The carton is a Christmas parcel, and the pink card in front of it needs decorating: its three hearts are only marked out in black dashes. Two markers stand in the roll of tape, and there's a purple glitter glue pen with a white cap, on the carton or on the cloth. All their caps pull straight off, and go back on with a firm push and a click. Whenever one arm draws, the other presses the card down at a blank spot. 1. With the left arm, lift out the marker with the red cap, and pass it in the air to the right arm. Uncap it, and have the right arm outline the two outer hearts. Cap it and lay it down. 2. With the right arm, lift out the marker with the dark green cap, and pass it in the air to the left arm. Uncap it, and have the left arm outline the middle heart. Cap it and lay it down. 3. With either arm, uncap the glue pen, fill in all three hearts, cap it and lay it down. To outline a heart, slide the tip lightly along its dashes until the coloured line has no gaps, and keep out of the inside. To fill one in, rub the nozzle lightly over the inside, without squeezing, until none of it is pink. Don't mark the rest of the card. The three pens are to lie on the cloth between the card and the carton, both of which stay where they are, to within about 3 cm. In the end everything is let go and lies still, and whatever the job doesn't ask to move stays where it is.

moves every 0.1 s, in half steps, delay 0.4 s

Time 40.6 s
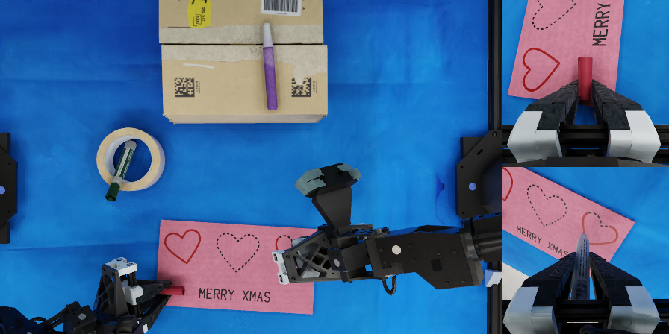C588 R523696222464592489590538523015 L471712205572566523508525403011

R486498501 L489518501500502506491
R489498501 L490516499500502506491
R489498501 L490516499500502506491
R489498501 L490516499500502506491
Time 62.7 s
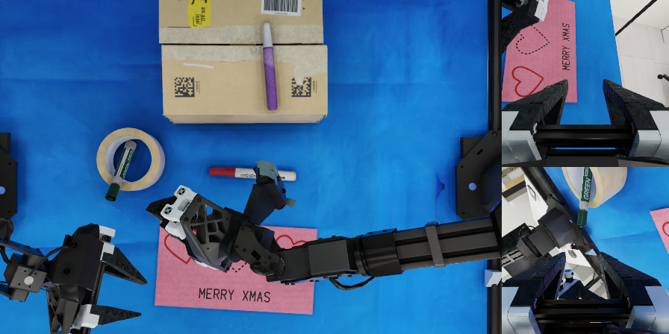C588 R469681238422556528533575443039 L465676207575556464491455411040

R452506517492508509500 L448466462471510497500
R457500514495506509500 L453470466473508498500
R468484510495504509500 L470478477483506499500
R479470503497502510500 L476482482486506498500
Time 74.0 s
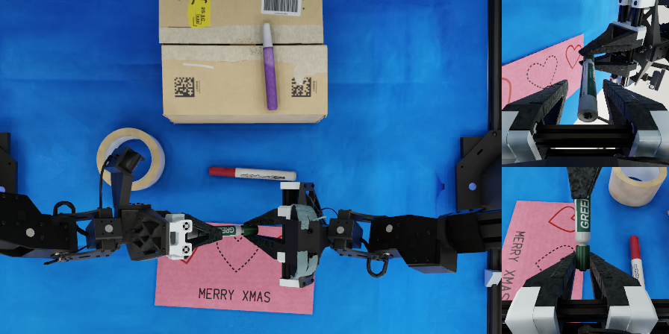C588 R502694232414551501501500600013 L491686231586551499551414500040

L500492500
L499492502
L499492502
L500492500
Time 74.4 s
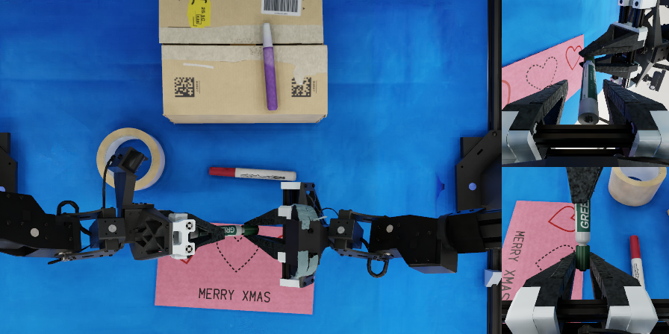C588 R502694232414551501501500600013 L491686231586551499551414500040

L500494500
hold
hold
hold
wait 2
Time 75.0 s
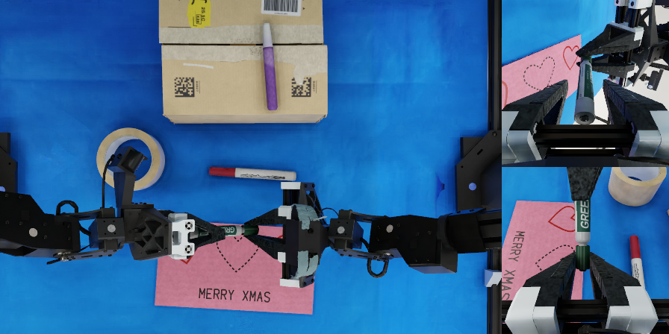C588 R502694232414551501501500600013 L492685231586550499550414500040

L503504500
L507506501
L511510499
L514514502
L516514500
L511512499
L507510501501500498500
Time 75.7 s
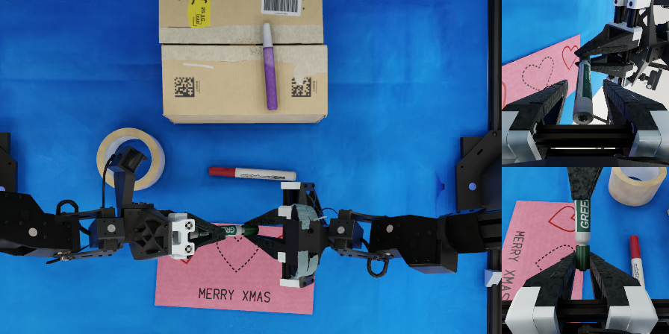C588 R502694232414551501501500600013 L492685231587550499550413500040

L506508500500500500461
L503506500500500500461
L503506500500500500474
L503506500500500500486
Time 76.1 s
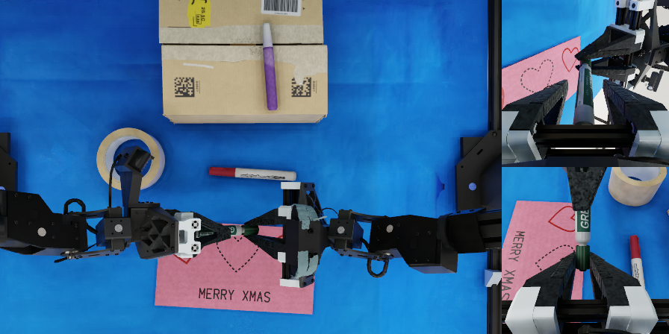C588 R502694232414551501501500600013 L494686231587550499550413500040

L503506500500500500486
L500504500500500500486
L500504500
hold
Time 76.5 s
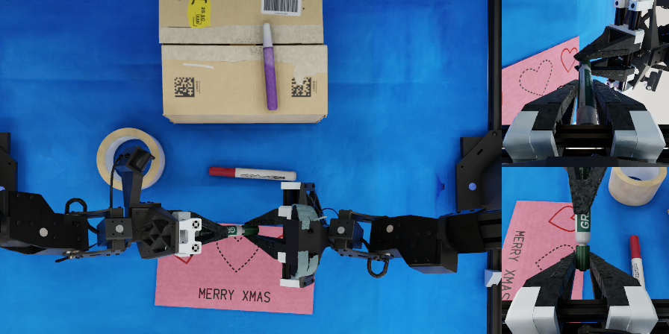C588 R502694232414551501501500600013 L494687231587549499549413501016

hold
hold
L494500500
L492498501
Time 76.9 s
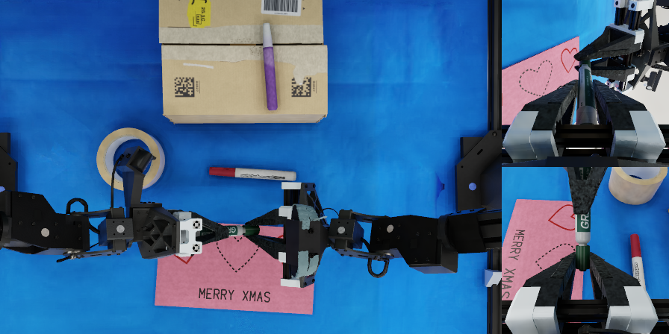C588 R502694232414551501501500600013 L494687231587549499549413500016

L484492500
L474486499
L460478501
R503504497 L452474498
R505508497 L444474495
R503504497 L447472492499504502490
R504504495 L465476470495510506490
R504504495501498498490 L482484459494516510490
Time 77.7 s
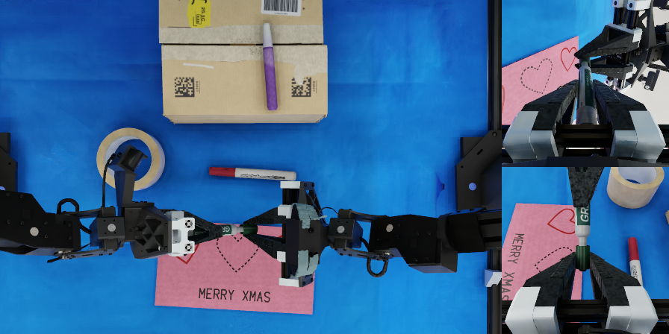C588 R501693232413550502502500600013 L491684232587549499549413501016

R506506490505498497490 L511496444493522518490
R508510481510496495490 L538498433492526522490
R507508482507498495490 L533500449494520516490
R513514469509496492490 L538510458498518521490
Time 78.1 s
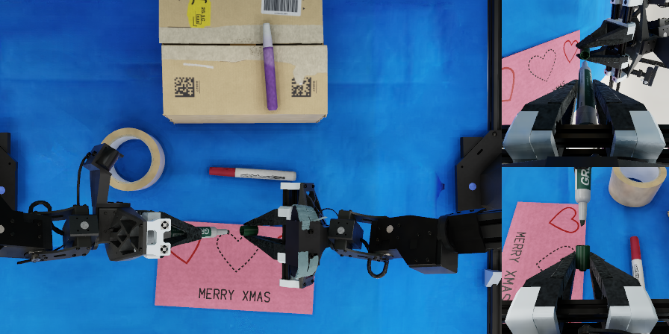C588 R502693231414550501501500600013 L484681230586551497551414501016

R518518460515494489490 L549518460500520528490
R526524441519490484490 L554530470503518537490
R531528432518488481490 L554532483509516539490
R535530430517488480490 L547532503516510537490
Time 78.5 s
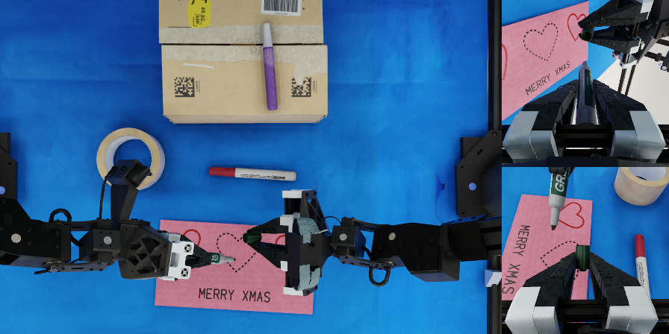C588 R503694228415552502499495600013 L489682221578561484561421498016

R540530431515486479490 L544530516517506535490
R529522454510492485490 L530518517515504523490
R529524456507492485490 L523518525514500520490
R528528461509492486490 L522514526514496517490
